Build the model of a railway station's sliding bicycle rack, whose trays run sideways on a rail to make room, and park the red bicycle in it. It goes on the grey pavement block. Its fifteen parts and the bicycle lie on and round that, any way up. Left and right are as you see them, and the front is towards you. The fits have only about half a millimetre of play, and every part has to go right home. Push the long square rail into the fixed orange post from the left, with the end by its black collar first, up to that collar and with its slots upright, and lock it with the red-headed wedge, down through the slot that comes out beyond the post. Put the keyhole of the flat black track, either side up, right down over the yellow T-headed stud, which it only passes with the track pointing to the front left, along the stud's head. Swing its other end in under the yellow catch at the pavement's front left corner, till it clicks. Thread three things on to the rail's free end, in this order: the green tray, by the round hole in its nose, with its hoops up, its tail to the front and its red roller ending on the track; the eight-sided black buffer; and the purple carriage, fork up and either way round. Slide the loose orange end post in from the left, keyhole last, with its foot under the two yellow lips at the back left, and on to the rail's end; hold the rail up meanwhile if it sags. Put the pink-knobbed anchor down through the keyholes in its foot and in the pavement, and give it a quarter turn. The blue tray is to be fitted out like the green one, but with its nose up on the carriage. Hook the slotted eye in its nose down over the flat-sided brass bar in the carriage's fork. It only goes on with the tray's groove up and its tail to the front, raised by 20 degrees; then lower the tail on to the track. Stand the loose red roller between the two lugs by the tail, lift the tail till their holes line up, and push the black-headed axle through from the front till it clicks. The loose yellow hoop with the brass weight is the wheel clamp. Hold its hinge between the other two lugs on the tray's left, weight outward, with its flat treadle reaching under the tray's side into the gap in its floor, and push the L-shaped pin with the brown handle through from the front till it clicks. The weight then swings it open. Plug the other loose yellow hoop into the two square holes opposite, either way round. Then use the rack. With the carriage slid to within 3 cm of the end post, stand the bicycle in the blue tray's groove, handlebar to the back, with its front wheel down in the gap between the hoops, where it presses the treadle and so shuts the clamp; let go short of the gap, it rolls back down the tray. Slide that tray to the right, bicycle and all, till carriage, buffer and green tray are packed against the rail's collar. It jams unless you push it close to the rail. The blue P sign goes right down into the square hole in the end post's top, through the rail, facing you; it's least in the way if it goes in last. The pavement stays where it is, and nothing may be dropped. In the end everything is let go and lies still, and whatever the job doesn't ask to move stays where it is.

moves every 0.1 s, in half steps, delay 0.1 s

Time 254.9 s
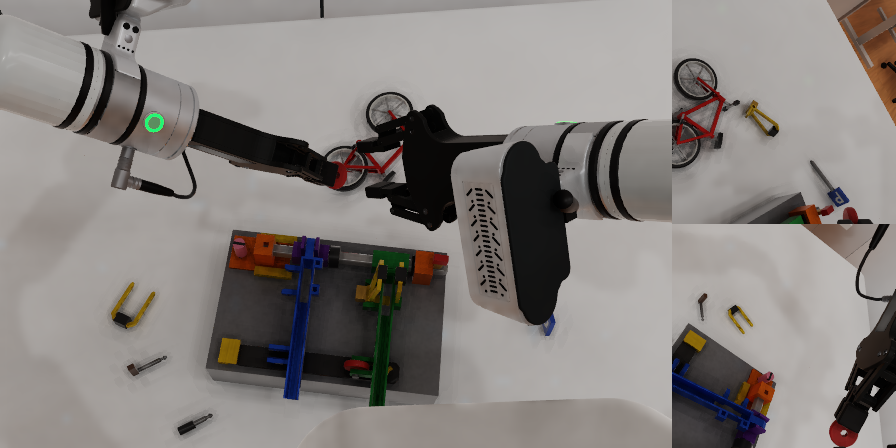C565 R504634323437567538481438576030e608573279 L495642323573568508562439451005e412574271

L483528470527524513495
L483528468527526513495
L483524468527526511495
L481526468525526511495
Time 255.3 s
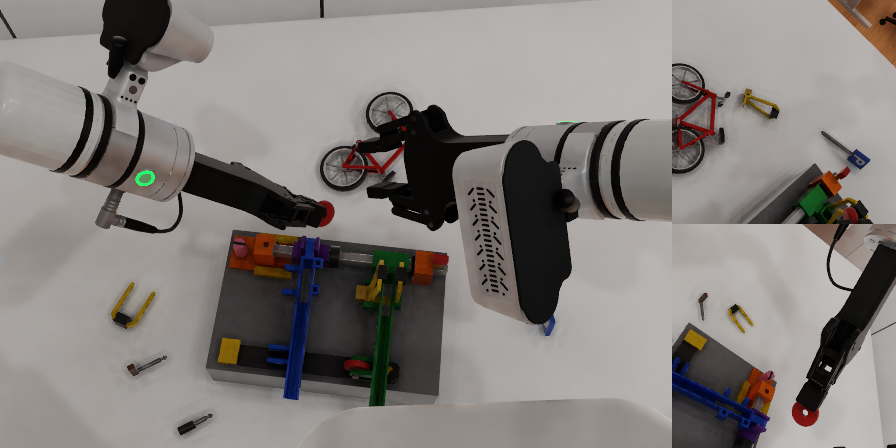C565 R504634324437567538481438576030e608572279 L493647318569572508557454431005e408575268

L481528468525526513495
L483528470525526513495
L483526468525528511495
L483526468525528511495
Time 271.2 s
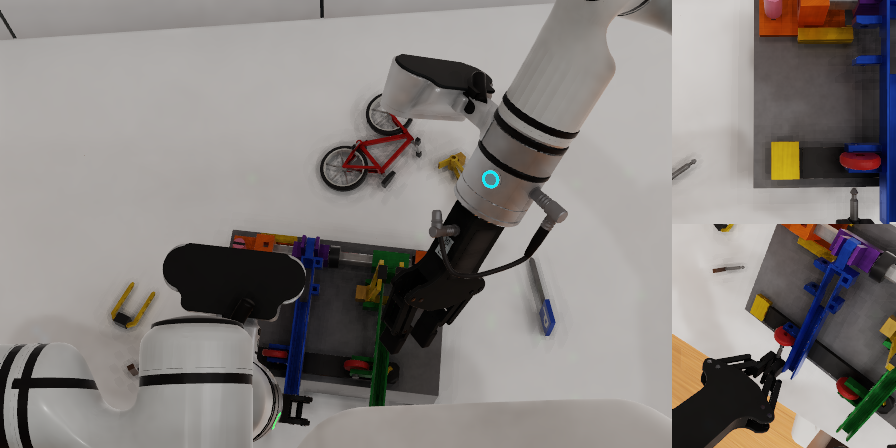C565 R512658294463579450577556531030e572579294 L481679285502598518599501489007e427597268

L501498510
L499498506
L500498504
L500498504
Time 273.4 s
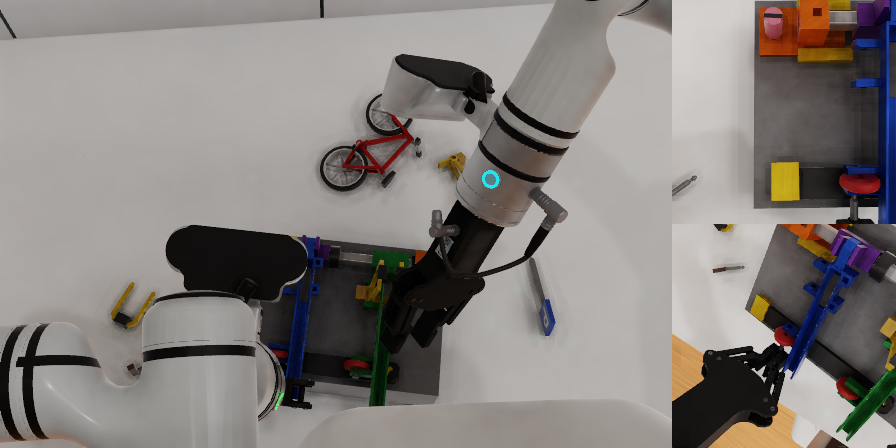C565 R512658294463579450577556531030e572579294 L481678288502598519599500489007e428596269

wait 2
L502500500498500502493
L502498500
L504496498496498502493
L502496496
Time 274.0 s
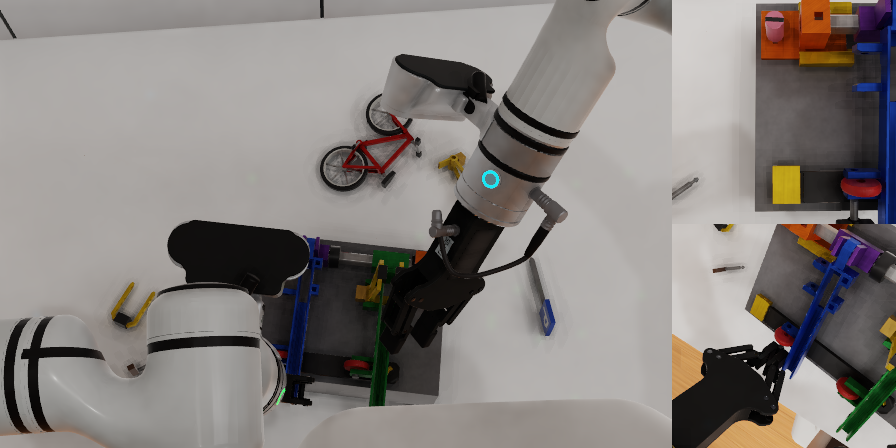C565 R512658294463579450577556531030e572579294 L481678288501599517599501489007e428596270

L502494498496500500493
L502494496496500500493
L500496500496498502493
L500496500
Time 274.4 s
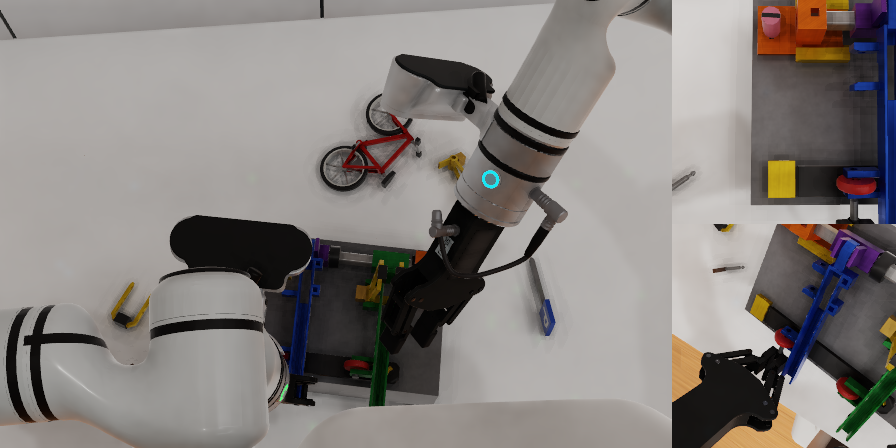C565 R512658294463579450577556531030e572579294 L482677288501599515599501490007e429595270

L502496500
L504498500
L504500502
L502500502
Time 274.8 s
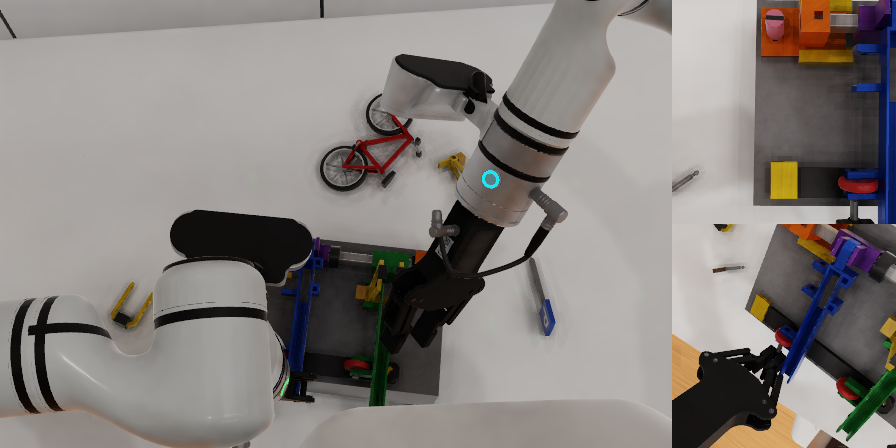C565 R512658294463579450577556531030e572579294 L482677288500599514600502490007e429595271

L504498502
L504498502
L502498504
L501498506
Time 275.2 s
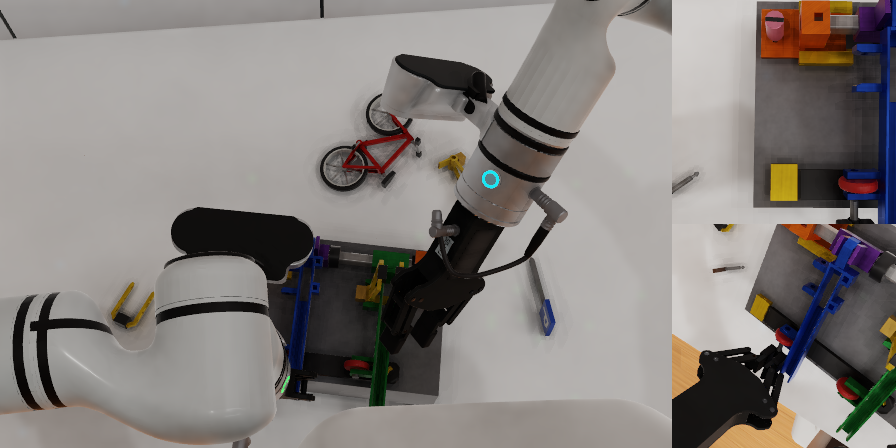C565 R512658294463579450577556531030e572579294 L482676288500599514600501490007e430595271

L502500504
L502500504
L502498504
L502498504
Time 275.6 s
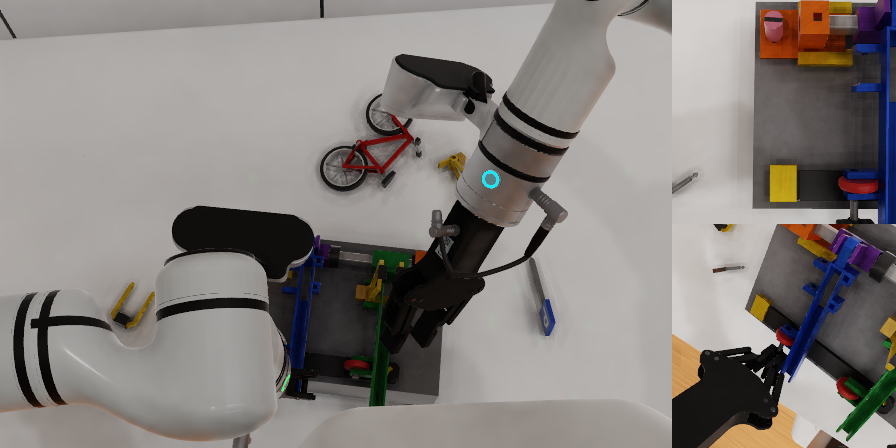C565 R512658294463579450577556531030e572579294 L482677288500599514599501490007e430594271

L502498504
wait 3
L500500500
L500500498500502500493
L500500500
hold
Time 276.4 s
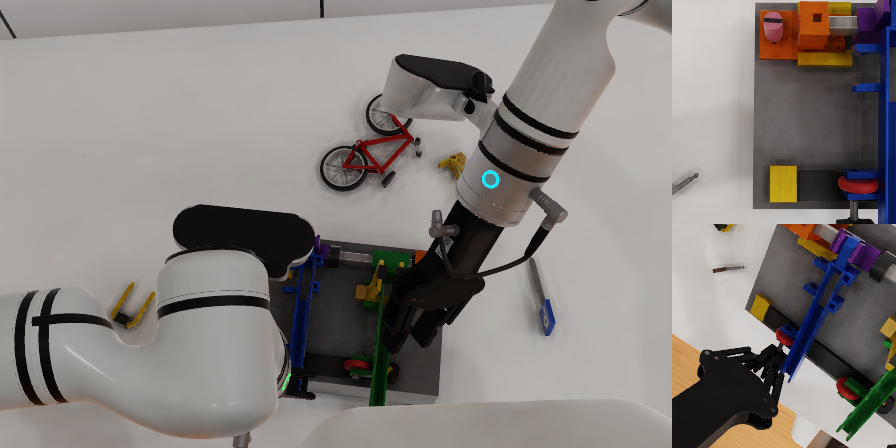C565 R512658294463579450577556531030e572579294 L482676289500599514599502489007e430594271

L500500502
L500500504
L499500506
L499498506
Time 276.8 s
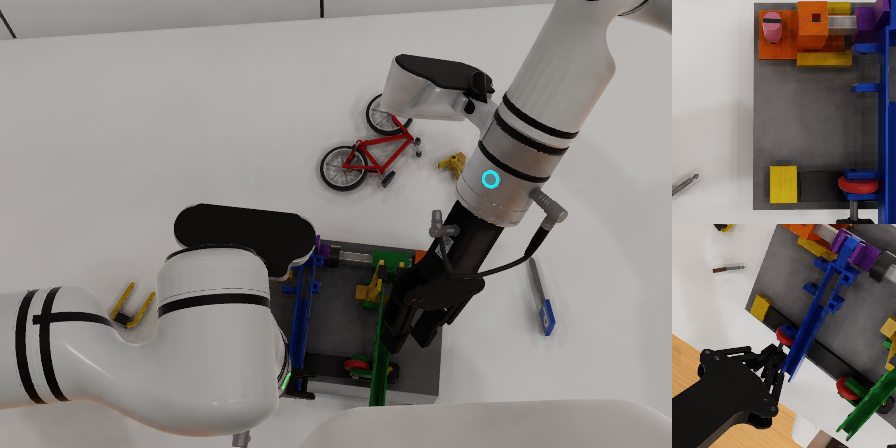C565 R512658294463579450577556531030e572579294 L482677289500599513599502489007e430594271

L499498506
L501498506
L501498506
L501498506
L501498506
L501498506
L501498506
L501498506
L501498506
L501498506
L501498506
L501498506
L501498506
L500500502
L500500498
L500500500
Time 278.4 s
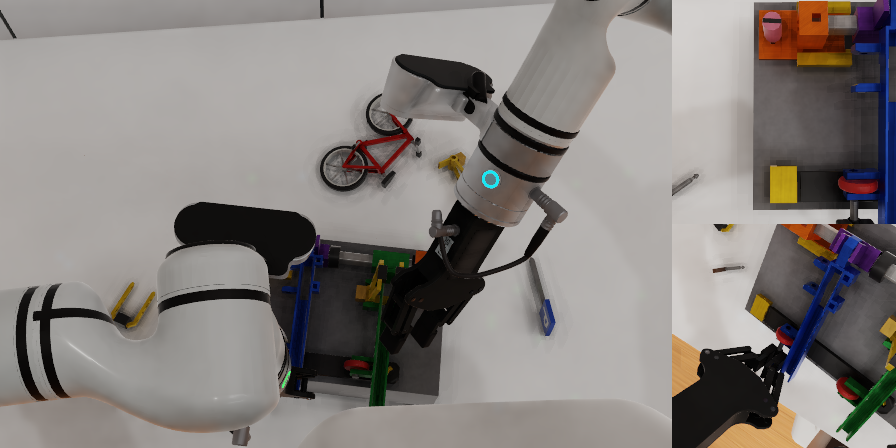C565 R512658294463579450577556531030e572579294 L482676289500599513599502489007e430594271

L498502504
L498502504
L499500506
L499500506
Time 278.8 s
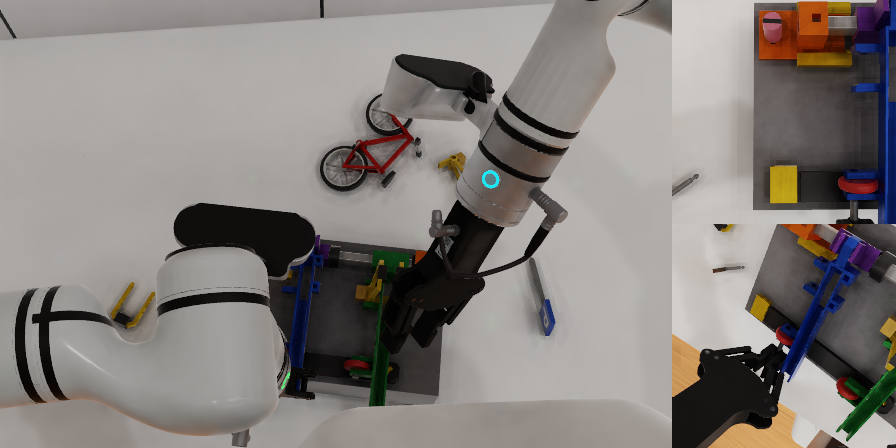C565 R512658294463579450577556531030e572579294 L482676289500599513599502489007e430594271

L501498506
L501498506
L501498506
L501500506
